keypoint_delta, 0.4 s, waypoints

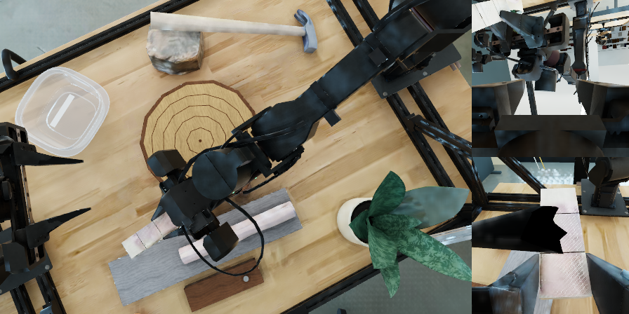R -116 532 -33, -73 42 -53, -58 2 81, 31. L -213 433 25, 96 19 19, -17 -13 98, 62. Camera 712, 0 99 15, 100 0 0

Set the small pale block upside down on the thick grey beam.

R462535416512568560551566510 L479491519500582422447570430
